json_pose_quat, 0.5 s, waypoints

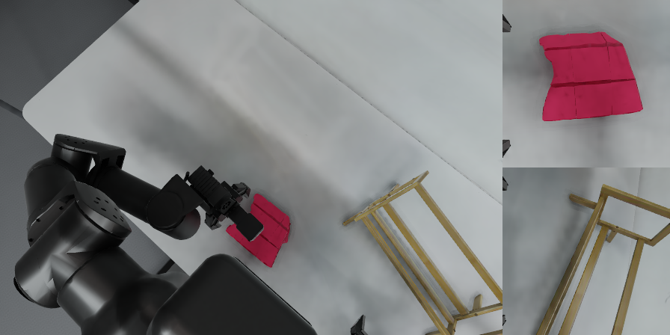R 246 -330 144, 77 22 -60, 27 -96 -1, 107. L 206 146 153, 3 -19 -98, -100 4 -4, 97. Camera 174 48 1052, 17 15 -98, 66 -75 0
{"right": {"position": [0.246, -0.330, 0.144], "rotation": [0.065, -0.885, -0.120, -0.445], "gripper": 0.107}, "left": {"position": [0.206, 0.146, 0.153], "rotation": [0.053, 0.689, -0.719, 0.078], "gripper": 0.097}}

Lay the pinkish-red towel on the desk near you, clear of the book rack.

{"left": {"position": [0.219, 0.203, 0.165], "rotation": [0.060, 0.715, -0.690, 0.092], "gripper": 0.098}}
